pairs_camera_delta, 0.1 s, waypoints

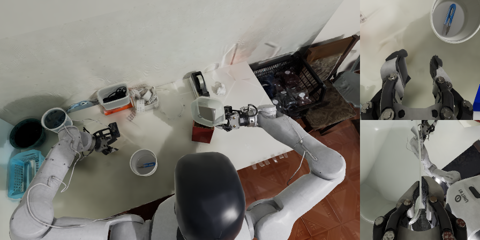R 156 16 957, -99 12 1, 12 95 28, 2. L -329 129 1044, 44 20 88, 41 82 -39, 35. Camera 1188, -1 -42 -91

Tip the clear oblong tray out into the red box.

R: position x=+4 y=-2 z=+3 rotation rx=-2.0 ry=-2.9 rz=+1.4 grip=-2 | L: position x=+0 y=+0 z=+0 rotation rx=+0.1 ry=+0.3 rz=+0.4 grip=+1
